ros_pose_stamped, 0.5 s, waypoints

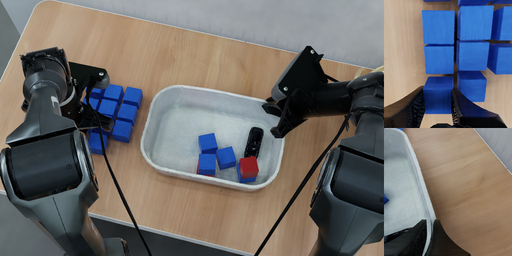R 379 -51 68, 15 66 -73, 94 -33 -11, 10. L 236 298 47, -3 -1 -100, 3 -100 1, 29. Camera -115 -28 959, 41 11 -90, 26 -97 0
right_pose: {position: {x: 0.3794, y: -0.0505, z: 0.0683}, orientation: {x: -0.771, y: -0.520, z: -0.268, w: 0.250}}
right_gripper: {position: 0.0098}
left_pose: {position: {x: 0.2357, y: 0.2979, z: 0.0466}, orientation: {x: 1.000, y: 0.014, z: -0.016, w: 0.006}}
left_gripper: {position: 0.0293}

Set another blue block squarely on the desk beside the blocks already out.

right_pose: {position: {x: 0.3793, y: -0.0506, z: 0.0683}, orientation: {x: -0.771, y: -0.520, z: -0.268, w: 0.250}}
right_gripper: {position: 0.0052}
left_pose: {position: {x: 0.2353, y: 0.2994, z: 0.0406}, orientation: {x: 1.000, y: 0.013, z: -0.014, w: 0.003}}
left_gripper: {position: 0.0002}
